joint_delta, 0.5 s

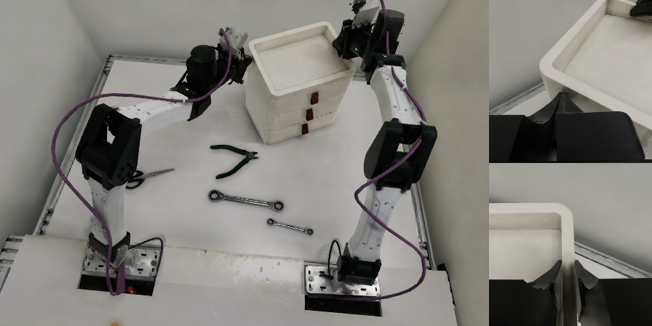R joints -4 126 118 -11 -25 -10, 640 -257 273, 86 40 -30, 43 -90 2, 15. L joints -27 116 85 29 9 1, 545 5 269, 81 -58 -2, -58 -81 -1, 0. Camera -123 -25 896, 46 2 -89, 8 -100 2

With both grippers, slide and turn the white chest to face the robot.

R605452417556675574485 L573557559482583503500
